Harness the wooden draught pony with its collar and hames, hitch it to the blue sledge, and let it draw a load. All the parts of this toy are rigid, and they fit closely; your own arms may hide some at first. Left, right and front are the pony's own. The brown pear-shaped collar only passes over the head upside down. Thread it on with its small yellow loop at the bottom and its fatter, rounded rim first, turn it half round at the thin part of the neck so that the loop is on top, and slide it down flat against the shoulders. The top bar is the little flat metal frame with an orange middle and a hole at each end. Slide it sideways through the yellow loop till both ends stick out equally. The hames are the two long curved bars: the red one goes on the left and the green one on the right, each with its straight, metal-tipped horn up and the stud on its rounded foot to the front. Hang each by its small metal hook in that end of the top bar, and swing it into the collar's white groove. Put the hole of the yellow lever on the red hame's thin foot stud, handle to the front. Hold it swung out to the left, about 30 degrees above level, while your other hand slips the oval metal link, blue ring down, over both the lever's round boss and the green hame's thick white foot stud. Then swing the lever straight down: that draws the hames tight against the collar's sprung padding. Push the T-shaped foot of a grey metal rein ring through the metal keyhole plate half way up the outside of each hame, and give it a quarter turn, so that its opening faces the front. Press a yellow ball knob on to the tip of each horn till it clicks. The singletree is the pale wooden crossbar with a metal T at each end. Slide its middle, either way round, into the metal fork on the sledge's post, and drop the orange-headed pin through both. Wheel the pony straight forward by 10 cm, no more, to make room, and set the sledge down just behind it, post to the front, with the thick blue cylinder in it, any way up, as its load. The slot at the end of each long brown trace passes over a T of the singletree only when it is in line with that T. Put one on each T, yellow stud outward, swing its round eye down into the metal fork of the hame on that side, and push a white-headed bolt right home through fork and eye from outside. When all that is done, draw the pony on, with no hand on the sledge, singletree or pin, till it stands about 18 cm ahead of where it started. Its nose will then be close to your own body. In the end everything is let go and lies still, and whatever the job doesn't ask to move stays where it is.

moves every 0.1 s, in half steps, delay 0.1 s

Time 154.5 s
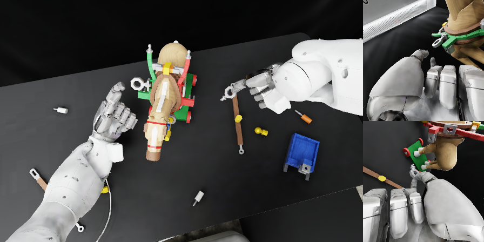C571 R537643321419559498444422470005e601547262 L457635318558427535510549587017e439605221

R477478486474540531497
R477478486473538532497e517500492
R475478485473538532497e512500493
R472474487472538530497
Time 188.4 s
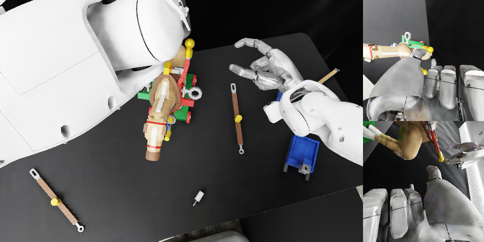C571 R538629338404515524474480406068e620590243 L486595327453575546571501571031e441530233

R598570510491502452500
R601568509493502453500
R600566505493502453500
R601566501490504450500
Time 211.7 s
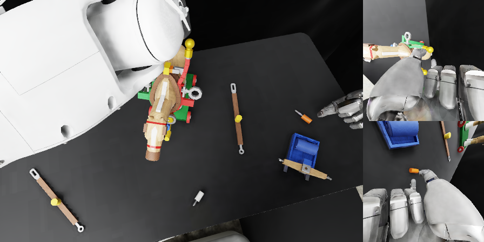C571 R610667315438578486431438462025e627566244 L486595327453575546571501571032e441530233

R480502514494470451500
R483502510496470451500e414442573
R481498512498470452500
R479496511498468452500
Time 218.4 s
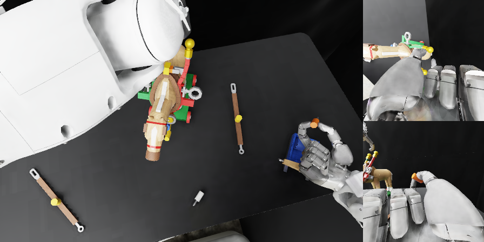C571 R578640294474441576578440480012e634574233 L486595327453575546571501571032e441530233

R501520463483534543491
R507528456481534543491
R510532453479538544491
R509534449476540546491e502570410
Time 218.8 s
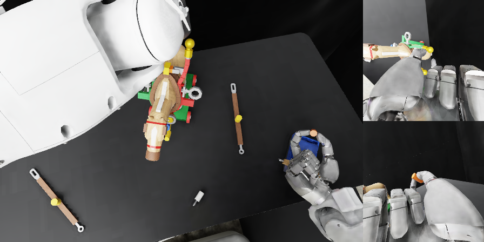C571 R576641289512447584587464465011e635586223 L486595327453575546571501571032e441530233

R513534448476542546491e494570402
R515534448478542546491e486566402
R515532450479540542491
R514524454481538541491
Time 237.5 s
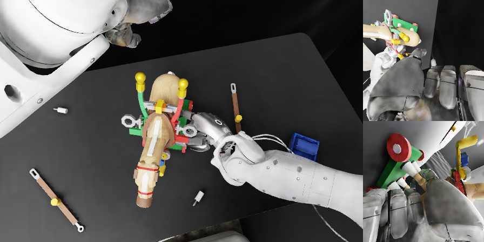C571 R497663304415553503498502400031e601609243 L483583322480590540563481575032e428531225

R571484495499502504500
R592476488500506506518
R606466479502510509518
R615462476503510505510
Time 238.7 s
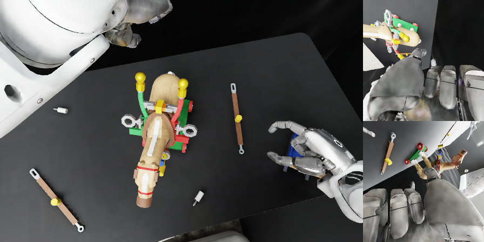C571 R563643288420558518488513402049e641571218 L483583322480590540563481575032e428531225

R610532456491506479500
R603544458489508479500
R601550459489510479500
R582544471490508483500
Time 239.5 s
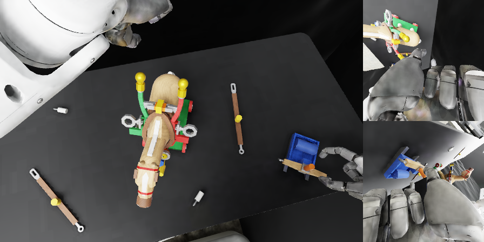C571 R597656276439577516482506402049e643556211 L483583322480590540563481575032e428531225

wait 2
R489516503
R478530507
R478528505500502502495
R483522504500502502495
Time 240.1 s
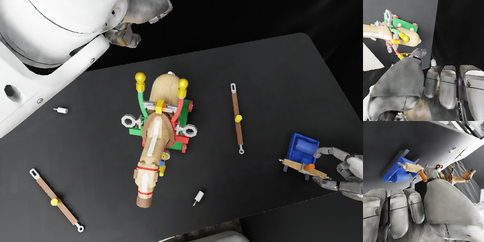C571 R594660276439577516482506402048e643560212 L483583322480590540563481575032e428531225

R484518504
R487516503
R493508502500500500460
R498502501500500500460
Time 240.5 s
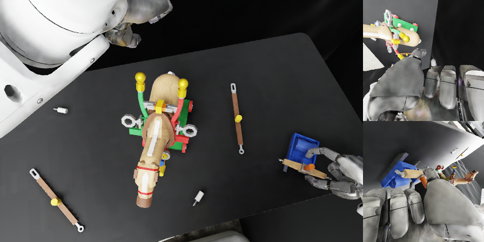C571 R592664277439577517481506402041e643564214 L483583322480590540563481575032e428531225

R502500500500500500468
R502500500500500500468
R500500500500500500468
R500484500
R500466500
R501448502
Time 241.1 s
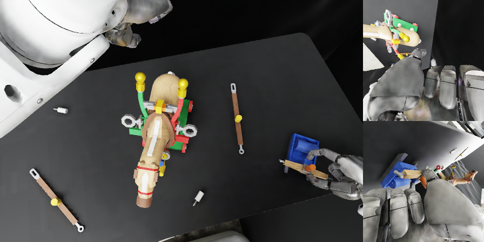C571 R592662276439577516481505402035e643562213 L483583322480590540563481575032e428531225

R501438502
R503462503
R503490503
hold
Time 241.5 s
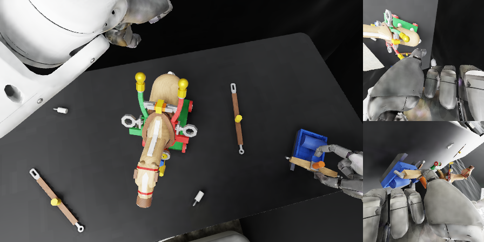C571 R592653277439577516481506402035e643555211 L483583322480590540563481575032e428531225

hold
hold
R478502530501496502490
R457506557501494502490
R439506577501494502490
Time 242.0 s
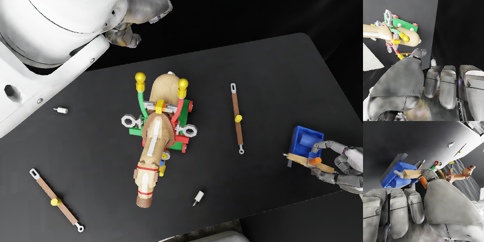C571 R589653281438577515483506402035e643559212 L483583322480590540563481575032e428531225

R432504590501494502490
R427494593500492500490
R425486592500492500490
R422480590502492500490
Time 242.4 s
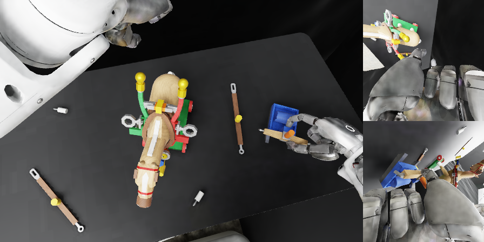C571 R575654300437577512488506401035e640572220 L483583322480590540563481575032e428531225

R418480587502494500490
R414482586500494500490
R409486582
R405490575500496500490
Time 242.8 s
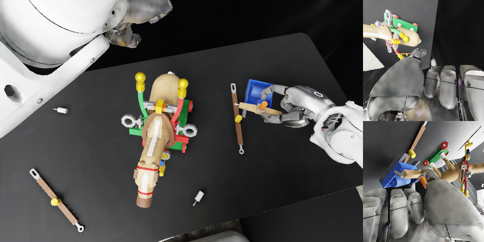C571 R557650319437577509492506400035e631585231 L483583322480590540563481575032e428531225

R399494572500494500490
R397498567
R394500562500496502490
R389506555e404516562
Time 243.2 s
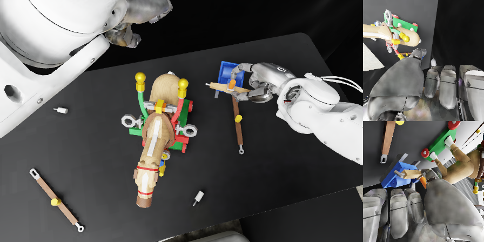C571 R537650335437578508495506400035e615594245 L483583322480590540563481575032e428531225

R387508548502496500490e399510557
R387508540502496500490
R386514527501494502490
R404518513501494502490
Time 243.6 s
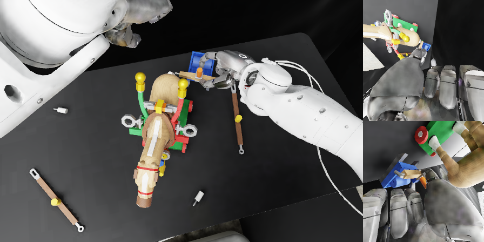C571 R514653345437577506497506400035e594598255 L483583322480590540563481575032e428531225

R423518503
R445520496500496500490
R458516494
R478508497
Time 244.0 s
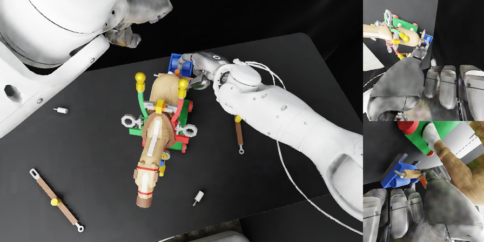C571 R500658346436577505500506400035e579600258 L483583322480590540563481575032e428531225

R492500498
hold
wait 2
R500504500
R500508500500500498490
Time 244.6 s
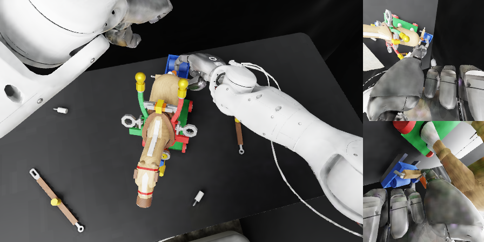C571 R498658345436577505500506400035e577600258 L483583322480590540563481575032e428531225

R499510498
R499508498
R499508498
R499504498
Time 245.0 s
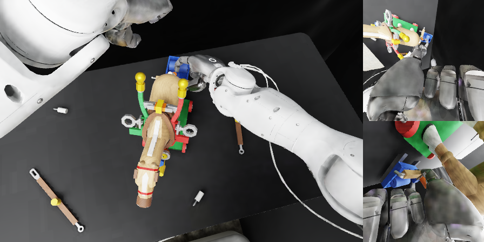C571 R498660345437578505500506400035e576600258 L483583322480590540563481575032e428531225

R499504498
R500506498
R500508498
R499508498
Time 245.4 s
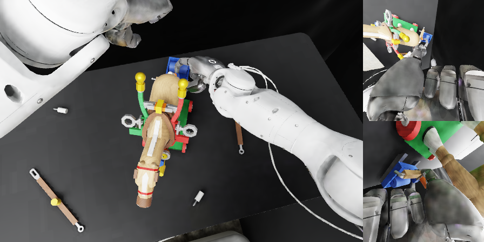C571 R498661345437578505500506400035e576601257 L483583322480590540563481575032e428531225

R499508498
R498506500
R498504500
R499504498
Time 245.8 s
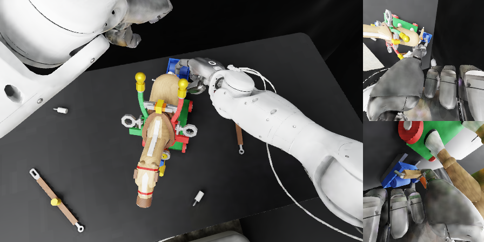C571 R498663345437578505500506400035e575601257 L483583322480590540563481575032e428531225

R500508498
R500506500
hold
hold
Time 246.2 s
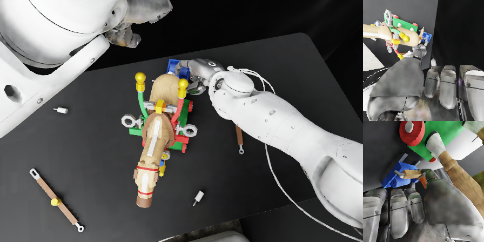C571 R498664345437577505500506400035e574601257 L483583322480590540563481575032e428531225

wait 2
R498500500498500500517
R498500500498500500517
R500500500500500500514
hold
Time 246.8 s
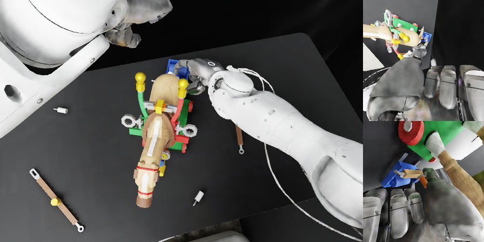C571 R498663345437578504500506400045e574601257 L483583322480590540563481575032e428531225

hold
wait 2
R509488498
R519478499
R533466500
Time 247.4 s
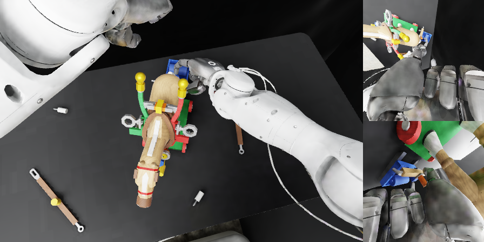C571 R499662344437577504501506400046e577601257 L483583322480590540563481575032e428531225

R537456499
R526476504
R507494504
hold
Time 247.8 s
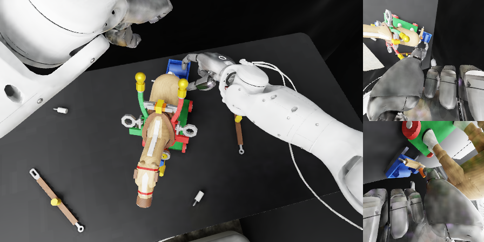C571 R504656344437577505500506400046e585599257 L483583322480590540563481575032e428531225

hold
R528498486504488483484
R554494472507478465484
R571496472510478459494
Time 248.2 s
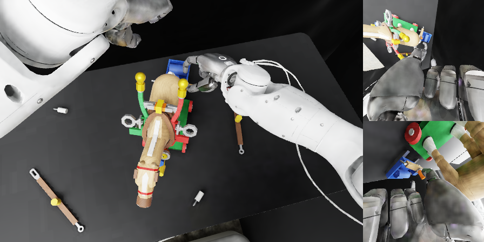C571 R507655342444583502508507401035e589597258 L483583322480590540563481575032e428531225

R570500466511478457500
R570508460509480457500
R570512458509480457500
R571516456511480457500
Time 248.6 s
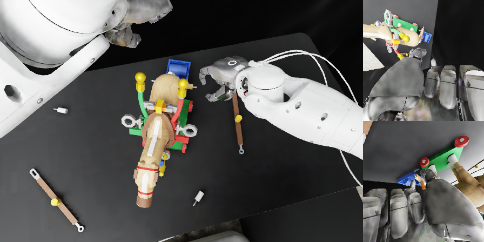C571 R520655333474596501528509404031e601589257 L483583322480590540563481575032e428531225

R569518454511478457500
R568524453509480457500
R568526453511480457500
R558528459512482462500
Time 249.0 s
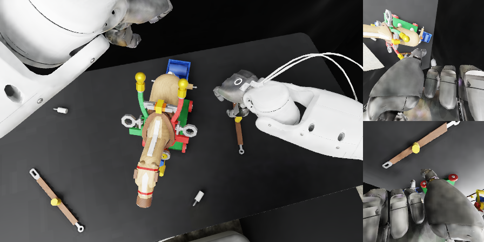C571 R533660322506600507545504411031e608584256 L483583322480590540563481575032e428531225

R549528469511484464500
R527516484507492481500
R507502498
hold
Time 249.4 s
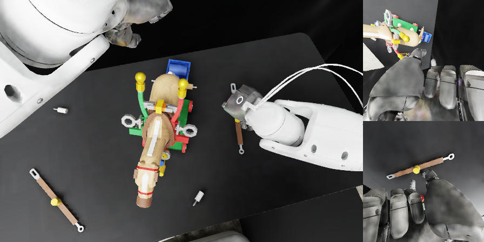C571 R541664317524596514553499415031e611583255 L483583322480590540563481575032e428531225

hold
hold
R503516503
R509532506
R507532504498498500494
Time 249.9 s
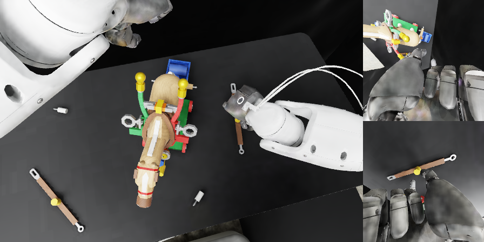C571 R541666317524596515553500415031e611584254 L483583322480590540563481575032e428531225

R504526501500498500494
R504522501
R504518501
R502510500498500500475
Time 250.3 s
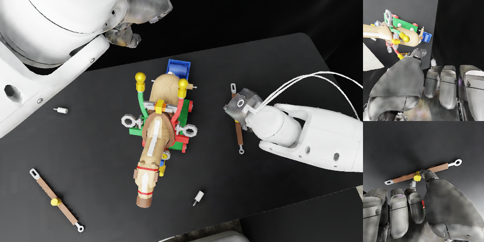C571 R543672318524596515553500415026e609586254 L483583322480590540563481575032e428531225

R498504500498500500475
R499502498500500500485
R500500498500500500485
R500500498500500500485
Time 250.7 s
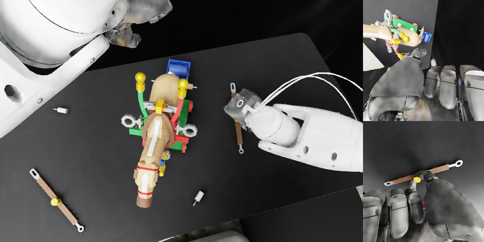C571 R543672318524596515553500415017e609586255 L483583322480590540563481575032e428531225

R500484500
R500468500
R501448502
R501436502
